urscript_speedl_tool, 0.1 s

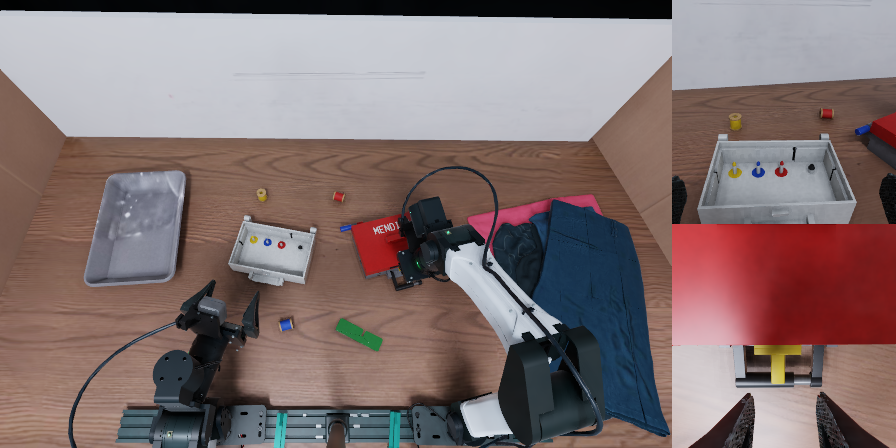R 189 780 280, -5 98 20, 96 -1 28, 28. L -189 683 194, 25 11 96, 97 -5 -25, 91. Camera 876, 1 89 45, 100 -1 0

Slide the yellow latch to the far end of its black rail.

speedl(in_tool([0.006, 0.002, -0.001, 0.00, 0.02, 0.00]), a=5) # right
rq_move(176) # right
speedl(in_tool([0.000, 0.000, 0.000, 0.00, 0.00, 0.00]), a=5) # left
rq_move(0) # left
